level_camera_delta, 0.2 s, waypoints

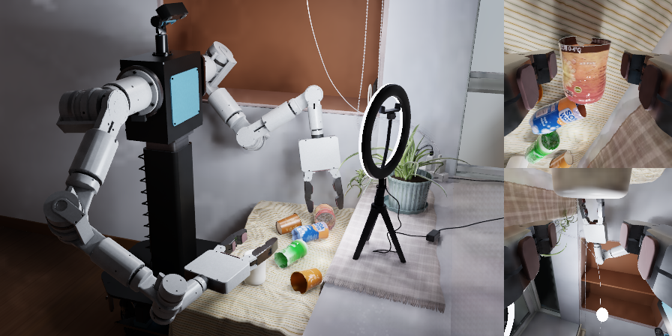R 23 797 1518, 56 -4 83, -83 -1 56, 101. L 291 871 1926, 12 98 -18, 99 -13 -5, 102. Camera 943, 0 34 94, 100 0 0

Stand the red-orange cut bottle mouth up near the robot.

R500500500 L496538502500501502500
